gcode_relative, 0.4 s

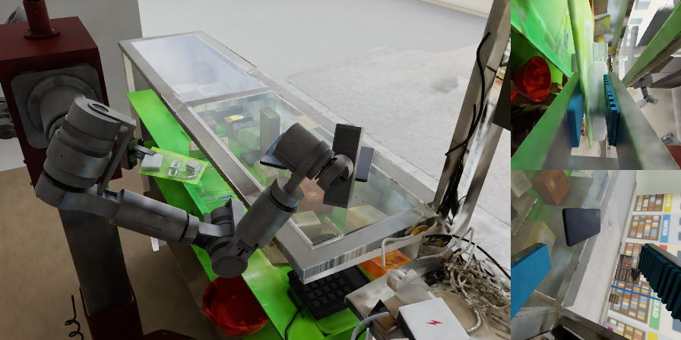R 511 -364 354, 64 64 -43, 31 29 90, 73. L 234 269 101, 59 -81 -6, 3 -6 100, 14. Camera -28 -1008 841, 38 76 -53, 90 -44 0

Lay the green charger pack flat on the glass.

T1 G91 G1 X0.0 Y0.0 Z0.0 A0.0 B0.0 C0.0 S73.6
T2 G91 G1 X-31.8 Y7.1 Z82.9 A1.6 B2.0 C-22.3 S0.0
